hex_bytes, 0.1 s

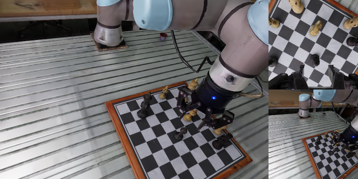R 226 381 239, 0 100 0, 82 0 -57, 51. Camera 500, 12 74 66, 99 -16 0

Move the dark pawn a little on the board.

7FB8018468008008006CB
